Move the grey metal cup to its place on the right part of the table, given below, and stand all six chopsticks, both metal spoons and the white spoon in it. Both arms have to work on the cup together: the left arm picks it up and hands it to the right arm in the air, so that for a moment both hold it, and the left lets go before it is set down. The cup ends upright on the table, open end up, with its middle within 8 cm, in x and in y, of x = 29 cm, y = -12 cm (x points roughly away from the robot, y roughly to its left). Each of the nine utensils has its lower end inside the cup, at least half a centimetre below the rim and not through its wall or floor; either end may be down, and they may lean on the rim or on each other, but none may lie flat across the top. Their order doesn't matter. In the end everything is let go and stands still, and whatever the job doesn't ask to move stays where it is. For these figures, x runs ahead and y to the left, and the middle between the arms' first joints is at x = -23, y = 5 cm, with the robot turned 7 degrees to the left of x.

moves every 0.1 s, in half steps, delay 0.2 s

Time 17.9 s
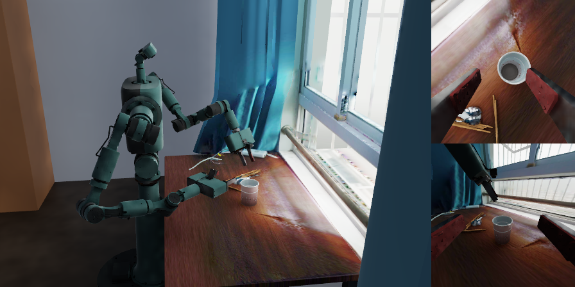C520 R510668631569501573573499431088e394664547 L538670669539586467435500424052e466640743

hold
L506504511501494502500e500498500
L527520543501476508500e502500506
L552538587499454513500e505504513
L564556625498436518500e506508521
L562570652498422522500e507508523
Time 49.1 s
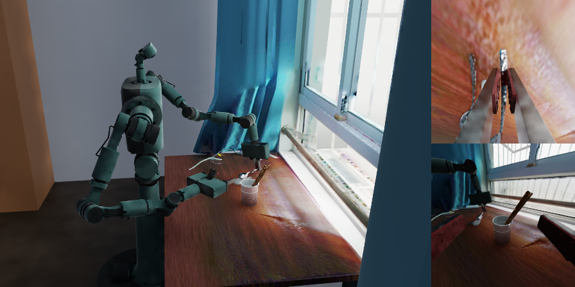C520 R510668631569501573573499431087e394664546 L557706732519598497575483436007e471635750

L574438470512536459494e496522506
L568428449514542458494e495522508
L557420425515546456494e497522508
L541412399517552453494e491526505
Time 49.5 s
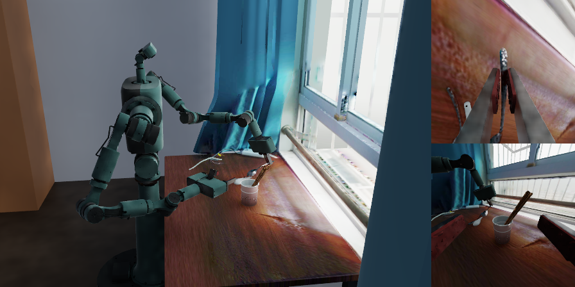C520 R510668631569501573573499431087e394664546 L572694727545589497551472418007e470640751

L517414374517558453494e489528504
L492416353515560454494e488528502
L463422341513560456494e487526500
L436430336512558459494e487524500
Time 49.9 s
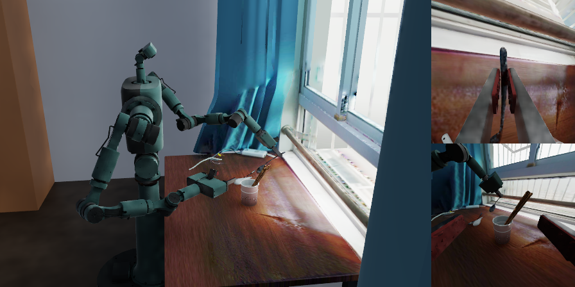C520 R510668631569501573573499431087e394664546 L580673703570569483502474404007e468645752

L414442340509556462494e485524499
L399454352509554467494e485522499
L397468374507546474494e487518499
L406476399503538480494e489514498
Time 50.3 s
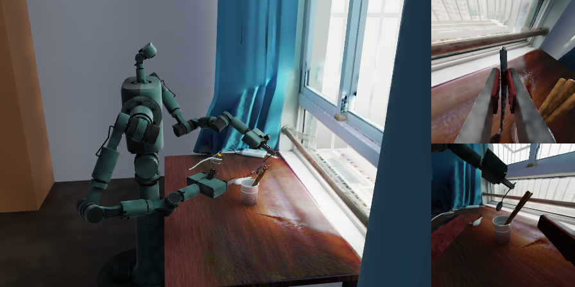C520 R510668631569501573573499431087e394664546 L565658667575548455454489412007e465650752

L426484428501528485494e491512499
L455492459501516491494e496506500
L484498487e498502501
hold
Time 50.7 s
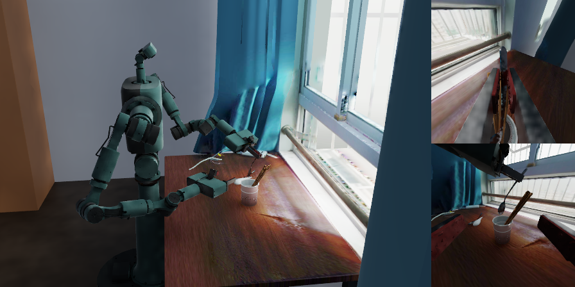C520 R510668631569501573573499431087e394664546 L547653647568539438432500427007e463653752

hold
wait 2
L497510503497500499494
L494520507496500495494
L492524507496498495494e457540488
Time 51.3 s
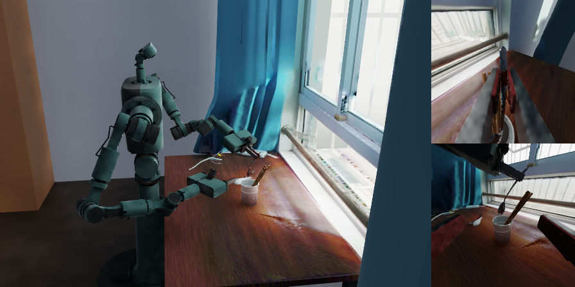C520 R510668631569501573573499431087e394664546 L545653647567538436431500428007e462654752

L492524507497498497494e448542481
L489526506495500498494
L491524505494500496494
L492524507e455530487
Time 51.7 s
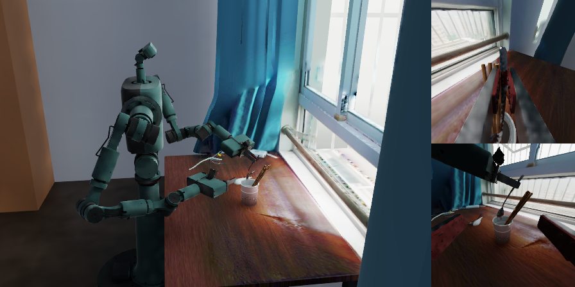C520 R510668631569501573573499431087e394664546 L544658648568534436431501427007e455661751

L492524507497500497494e448530481
L489524506494500496494
L490524508496500495494
L492524507497500497494
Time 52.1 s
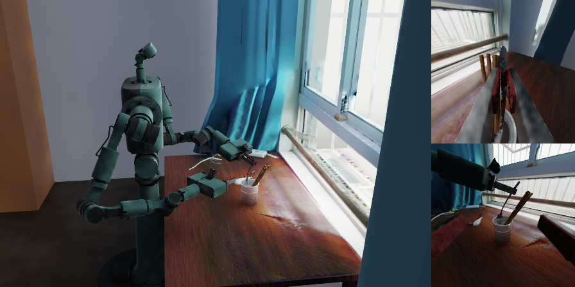C520 R510668631569501573573499431087e394664546 L542662649569530435431501427007e447667749

L492524507495500498494e456520487
L492522507494500496494e451520482
L491524505495500498494
L492524507497500497494
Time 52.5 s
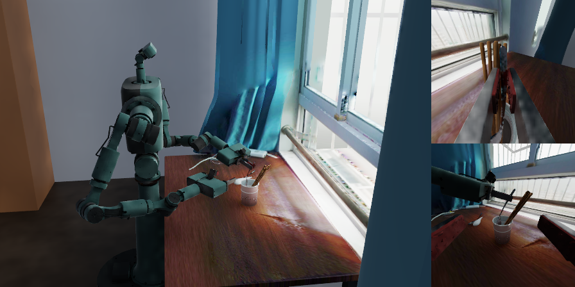C520 R510668631569501573573499431087e394664546 L541668652570526434431501427007e440672750

L492524507496500495494
L492524507496500495494e466512494
L492522507496500495494e466512494
L493514505496500500514
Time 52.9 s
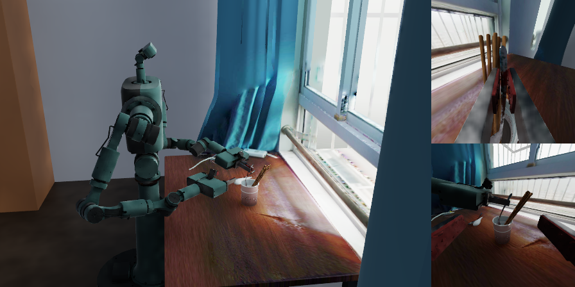C520 R510668631569501573573499431087e394664546 L539672653571521433431501427007e434675749

L498504501498500501512
L500500500500500500505
hold
hold
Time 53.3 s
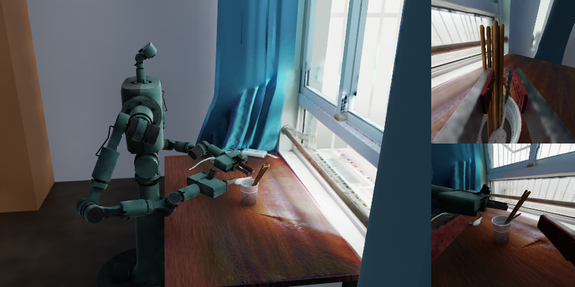C520 R510668631569501573573499431087e394664546 L538674654571519433431501427019e431676749

hold
L493496505511500511500
L487492511520500520500
L488488513521500522500
L488486513521500522500e518474470
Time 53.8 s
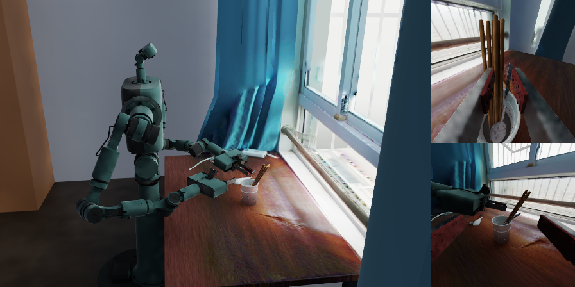C520 R510668631569501573573499431087e394664546 L537674655570526434431500427019e433675749

L485486512522500524500e513470455
L485486510520500525500
L487486511521500522500
L488486513521500522500e523454453
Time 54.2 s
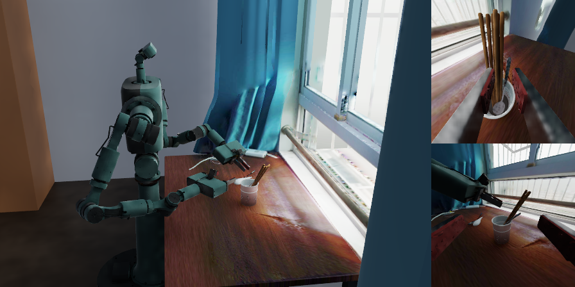C520 R510668631569501573573499431087e394664547 L534672657563549440431500427019e438670744

Re501502502 L492490507513500512500e517472477
L491488505511500513500
L488490513520500520500
L494490507511500513500
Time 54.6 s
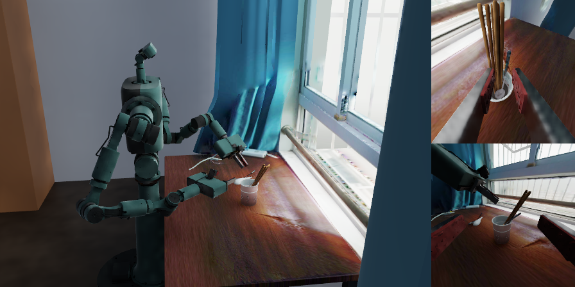C520 R510668631569501573573499431087e394664547 L531670660556565448431500427019e443663738

L499492498
hold
hold
hold
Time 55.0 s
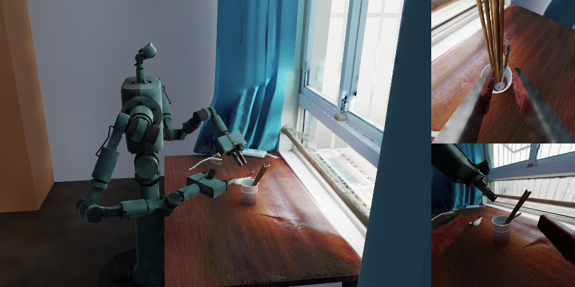C520 R510668631569501573573499431087e394664547 L530668661551572452431500427019e447657736

L505508509501496504500e503498503
L523528534502486512500e511496507
L542552565503472520500e520494514
L556570597504458528500e530490523
L562578624505446535500e538484526
L561582644503436537500e541480529
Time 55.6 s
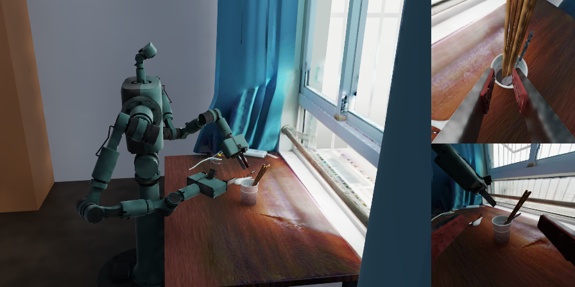C520 R510668631569501573573499431087e394664547 L536677671548578461444493418019e450656738

L552576656501430538500e544476532
L540566656500426539500e547468534
L524554649499424537500e544464532
L510540633496428536500e541462529
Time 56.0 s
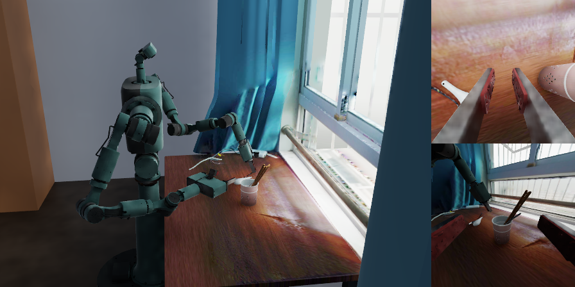C520 R510668631569501573573499431087e394664547 L548695702536592484494485401019e459652744

L499528611495434532500e538462528
L493518588495442527500e531464525
L488510564496452523500e524470519
L488504543496464517500e518478514
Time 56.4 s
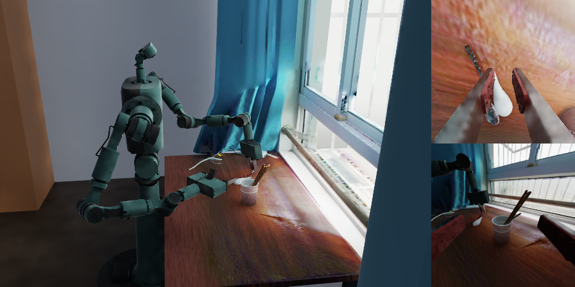C520 R510668631569501573573499431087e394664547 L549705730515599495550488414019e467645750

L494500524497480510500e510488509
L498498507499494503500e503494503
hold
hold
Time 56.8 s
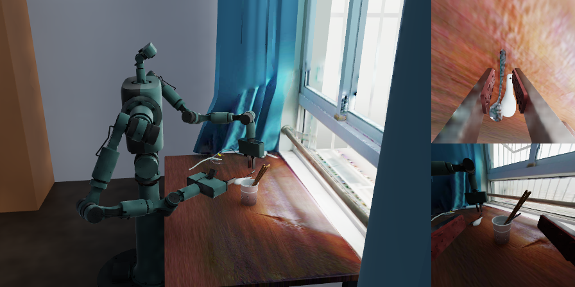C520 R510668631569501573573499431087e394664547 L547706738505600495569493428019e470640753

hold
hold
L500510500500506500500
L500518500500510500500
L500520500500508500500
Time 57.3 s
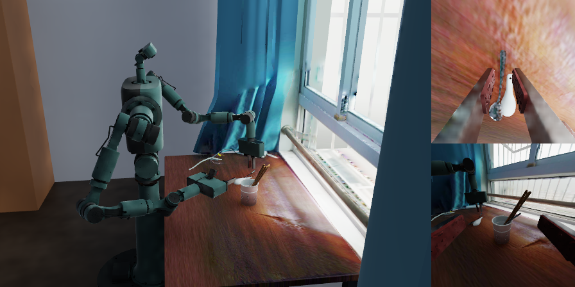C520 R510668631569501573573499431087e394664547 L547706738505600495568493427019e470640753

L500520500500508500500
L500522500
L500522500
L500512500
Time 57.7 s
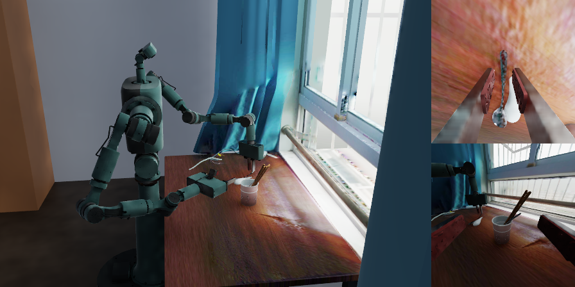C520 R510668631569501573573499431087e394664547 L547710738505600494564493423019e471641754

L502506499
L502508499
L500504500500500500481
L500500500500500500481
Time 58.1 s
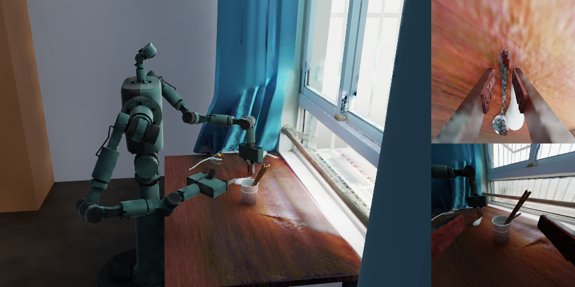C520 R510668631569501573573499431087e394664547 L546713738504600494563493423019e471641755

L500500500500500500493
L500500500500500500493
L500500500500500500493
L500488500
L500476500
L502474499
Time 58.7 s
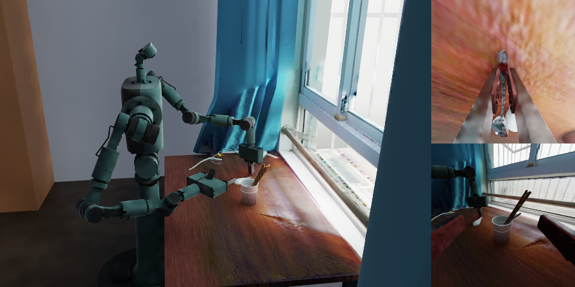C520 R510668631569501573573499431087e394664547 L546714738504600494563493423008e471641755

L502474499
L500472500
L500474500
L500486500
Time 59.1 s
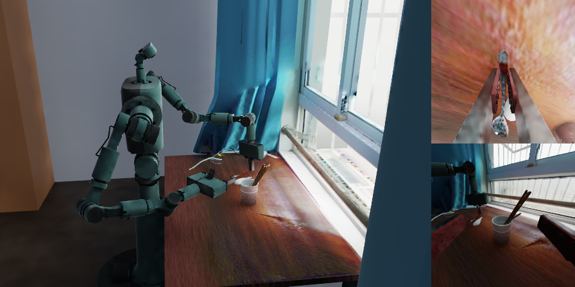C520 R510668631569501573573499431087e394664547 L547708738504600494563493423008e471640754

L500496500
hold
hold
hold
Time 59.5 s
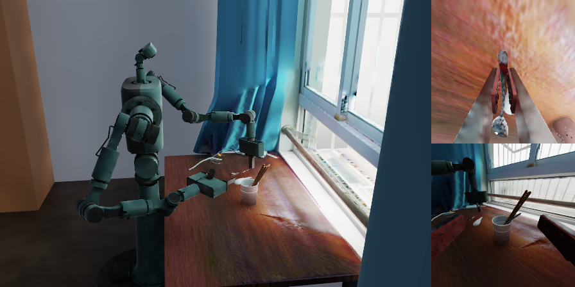C520 R510668631569501573573499431087e394664547 L547705738505600494563493423008e471640754

L507496495500504496493e499500498
L523484481501512487493e498502494
L541470457502524478493e497500493
L556454432503538467493e498500490
L563438406502548459493e494502485
L557424378502556454493e496500482
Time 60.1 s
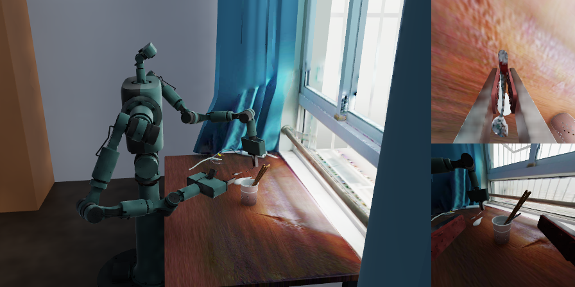C520 R510668631569501573573499431087e394664547 L553700731517598495550487415008e470640752

L545408353504562449493e492500479
L526396330504566447493e492500478
L500392318502566448493e491500476
L473392316502566448493e489500476
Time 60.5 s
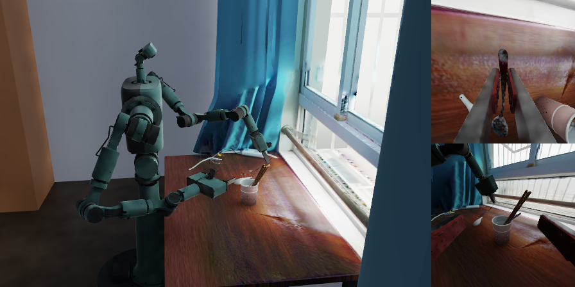C520 R510668631569501573573499431087e394664547 L565681703547587483502479402008e469641748

L450400322501562452493e490500478
L435408339501554457493e490498478
L432426370500544466493e491498482
L441448405499534475493e493498488
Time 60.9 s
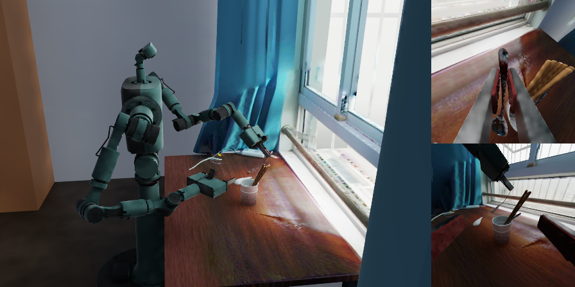C520 R510668631569501573573499431087e394664547 L558658664561566457449491414008e467641744

L462470446499520485493e495500493
L486488480500506496493e498498494
L499498496
hold
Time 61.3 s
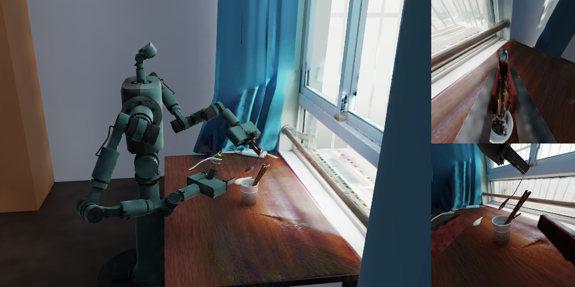C520 R510668631569501573573499431087e394664547 L548648646561556443431500427008e465641741

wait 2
L496508506497500497493
L491518510493500494493
L490524512493500492493
L490524514493500492493e460556500
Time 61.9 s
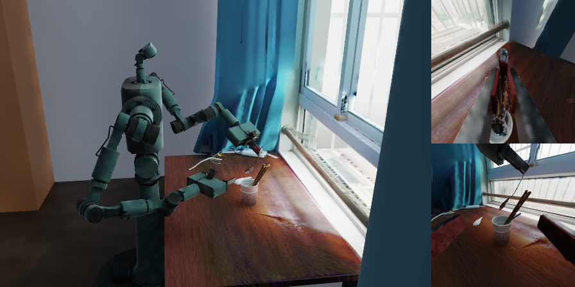C520 R510668631569501573573499431087e394664547 L547649646561554442431500427008e464643742

L490524512493500494493e452554492
L489526511492500495493
L489524511493500492493
L489524511493500494493e458542501
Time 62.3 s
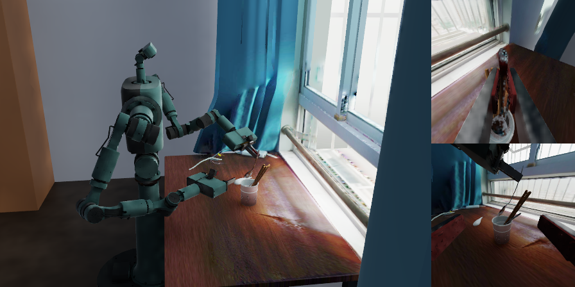C520 R510668631569501573573499431087e394664547 L545653649564547439431500427008e457654743

L490524512493500494493e451540495
L488524513492500495493
L490522512493500492493
L489524511493500492493e456532502
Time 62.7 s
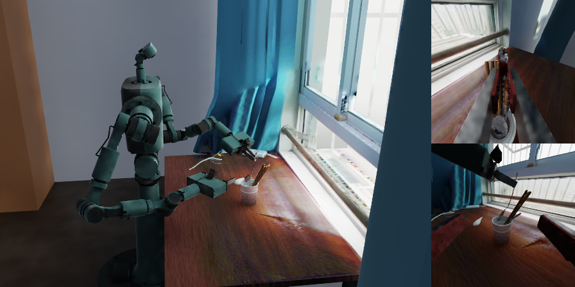C520 R510668631569501573573499431087e394664547 L543657651567540437431500428008e449663744

L489524511493500494493e451530495
L487526511493498494493
L490522512493500492493
L490524512493500494493
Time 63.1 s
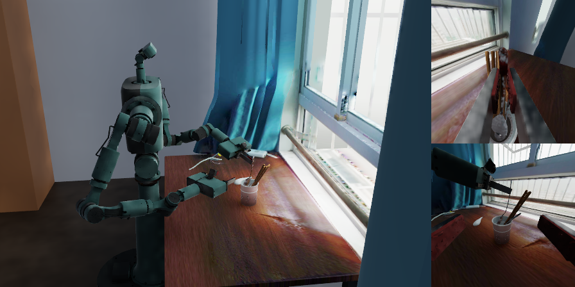C520 R510668631569501573573499431087e394664547 L541662654569532435431501427008e441669746

L490522512493500494493e460520502
L489522511493500492493e457520499
L489524511492500495493
L490522512493500494493
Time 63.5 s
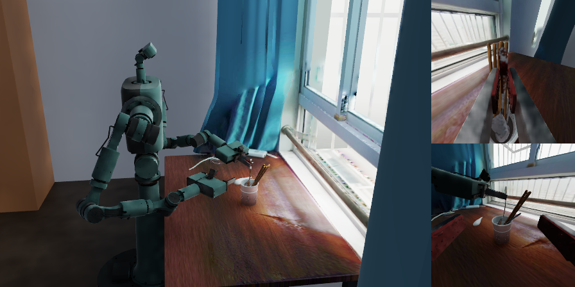C520 R510668631569501573573499431087e394664547 L539666656571524433431501427008e434674748

L492514507
L496504501499500498514
L500500500500500500512
L500500500498500501505
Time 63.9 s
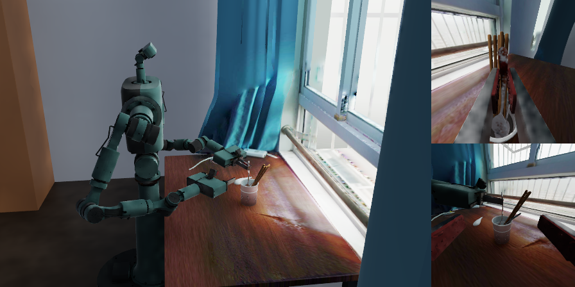C520 R510668631569501573573499431087e394664547 L537670658571519433431501427011e429677750

hold
hold
hold
L496496506511500511508
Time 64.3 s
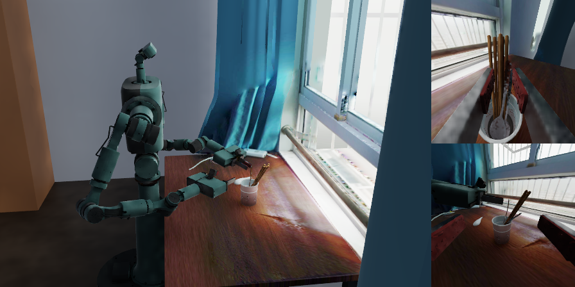C520 R510668631569501573573499431087e394664547 L537670658571519433431501427020e429677750

L489492511521500522508
L486488514524500523500e517476466
L486486514522500524500e514470452
L485484510520500525500
L487484511522500524500
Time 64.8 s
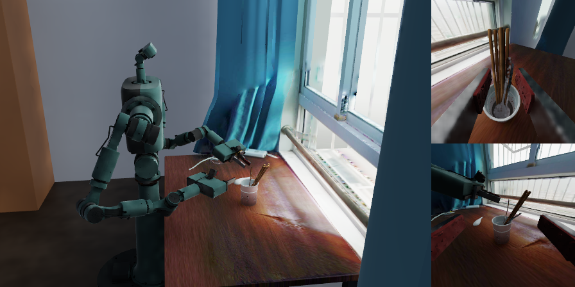C520 R510668631569501573573499431087e394664547 L534668661567539437431501427027e434673746

L487484511522500524500
Re501502502 L493488505511500513500e523474481
L494490507513500512500e523472481
Re501500502 L494496507511500511500e524480495
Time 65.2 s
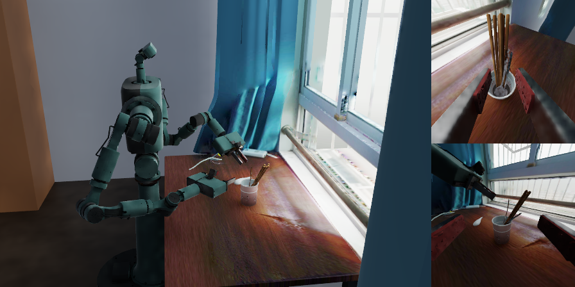C520 R510668631569501573573499431087e394664547 L532666663559559445431500427027e440665739

L494490507511500513500
Re500500500 L494494507510500509500e527478498
L494488507513500512500
L496494506511500511500
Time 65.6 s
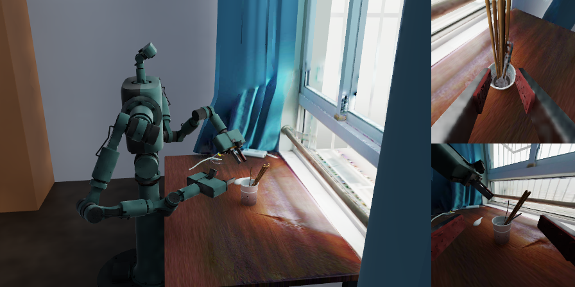C520 R510668631569501573573499431087e394664547 L530666665553569451431501427027e445660737

L499494498
hold
hold
hold
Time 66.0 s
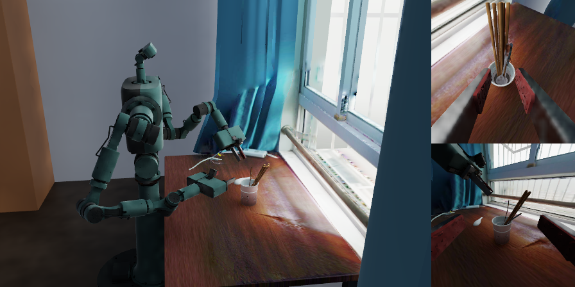C520 R510668631569501573573499431087e394664547 L529663665550574454431501427027e449656735

L505506509499496503500e501502502
L521522528499486509500e507500506
L540544555501470519500e514494510
L553560583500456528500e520490514
L557570605497446533500e524490519
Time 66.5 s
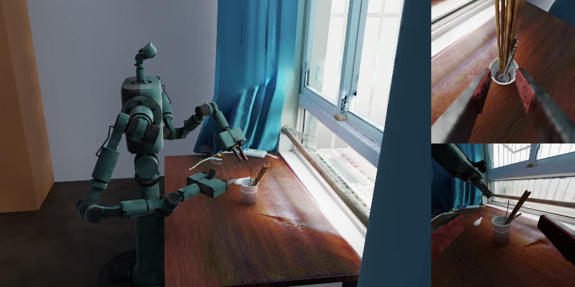C520 R510668631569501573573499431087e394664547 L532668669548576457438496422027e450656736

L553576619496438536500e527486520
L546578628497432537500e529482519
L533576628495430538500e531480520
L517568620495430538500e529478521
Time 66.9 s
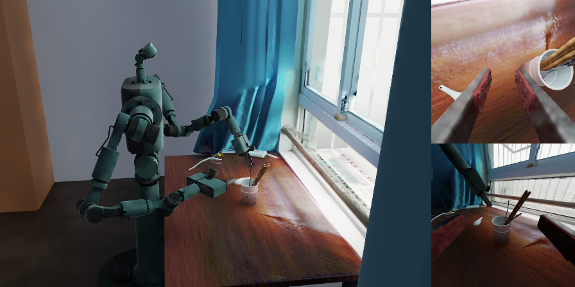C520 R510668631569501573573499431087e394664547 L544684693541588475480482404027e455653740

L504562607494432536500e528476517
L494552592495438532500e523478515
L487542573496444529500e520480514
L484532553494454524500e517482511
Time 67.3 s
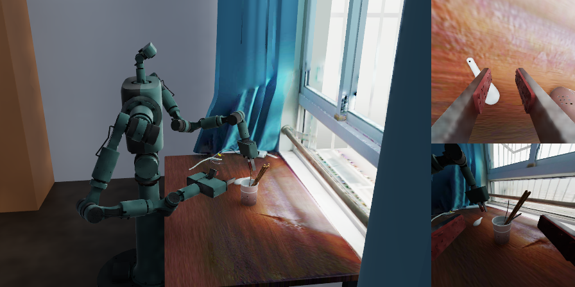C520 R510668631569501573573499431087e394664547 L546700718523597489537481409027e460649744

L486520535496468517500e509488507
L492512518497482510500e506492504
L498504507499494503500e503496501
hold
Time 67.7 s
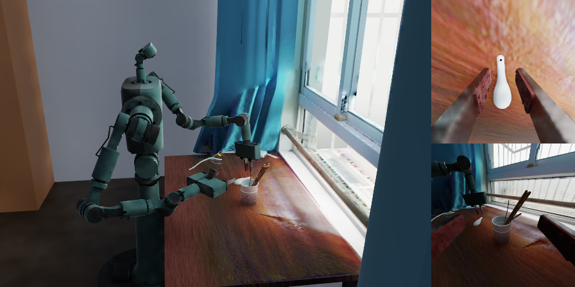C520 R510668631569501573573499431087e394664547 L543707729509599490565486426027e464646746

hold
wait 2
L502510499503500503500
L504520499508500505500
L506520498508500505500
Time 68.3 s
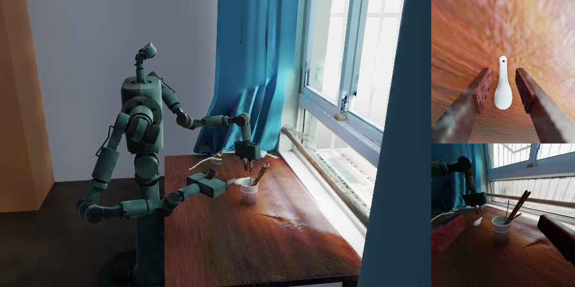C520 R510668631569501573573499431087e394664547 L542708730508599491567488427027e464645746

L506522498506500504500
L504522500
L502522499
L502512499
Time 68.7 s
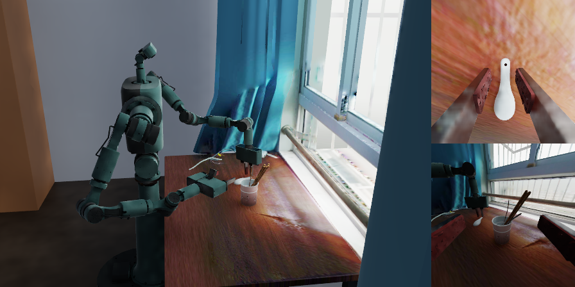C520 R510668631569501573573499431087e394664547 L543713729504600496567494426027e468641748

L500506500
L500508500
L500510500
L501506502
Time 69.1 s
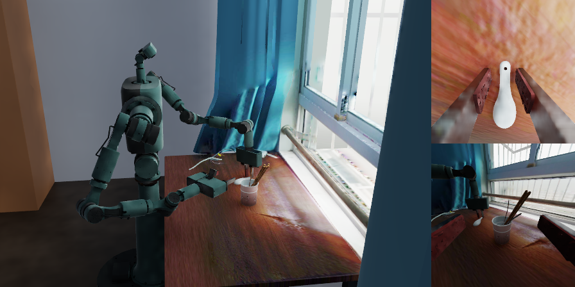C520 R510668631569501573573499431087e394664547 L543715729504600496567494426027e469640749

L500502500501498502473
L500502500500498500473
L504500499499500498487
L499502498498500501488
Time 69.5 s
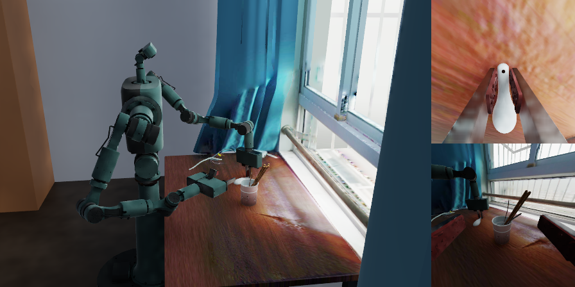C520 R510668631569501573573499431087e394664547 L543716729504600497568495427013e469640750

L500500500500500500488
L500488500
L500476500
L500474500
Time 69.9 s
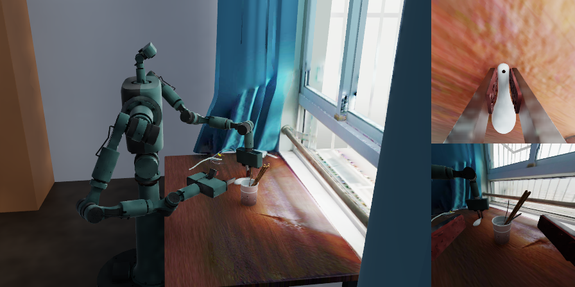C520 R510668631569501573573499431087e394664547 L543716729504600496568494427013e469640750

L500474500
L500474500
L500474500
L500484500
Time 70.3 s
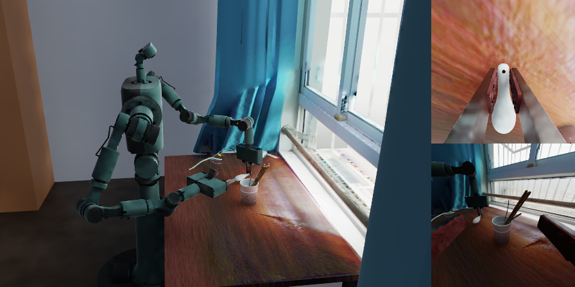C520 R510668631569501573573499431087e394664547 L543711729504600496568494427013e468640749

hold
hold
hold
L509500501499502498490e503500503
